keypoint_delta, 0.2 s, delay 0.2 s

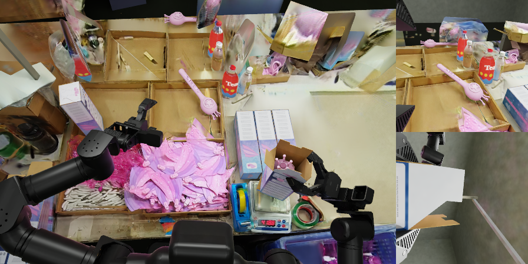R 303 829 284, -85 -40 35, 41 -7 91, 86. L -159 931 526, 32 55 77, -10 83 -55, 108. Camera 1282, 0 90 43, 100 -1 0

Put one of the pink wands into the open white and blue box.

R509547481511489505489500479 L449508486519491500479504505
